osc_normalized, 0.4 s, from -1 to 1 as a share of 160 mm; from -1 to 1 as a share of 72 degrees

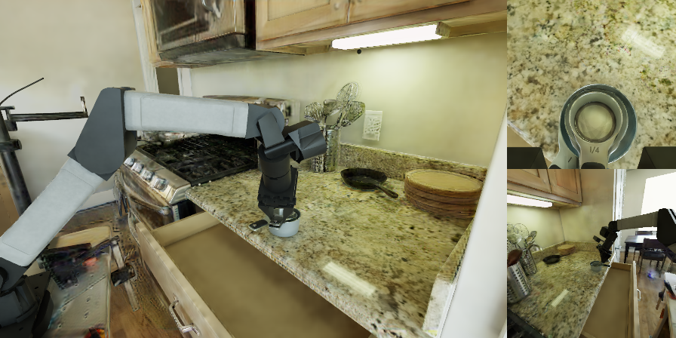R 506 -85 63, 38 43 -82, 73 -69 -2, 23. Camera 222 -498 361, 45 83 -33, 87 -48 -3

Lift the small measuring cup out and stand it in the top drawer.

[-0.001, 0.007, -0.002, 0.000, 0.000, 0.000, 1.00]
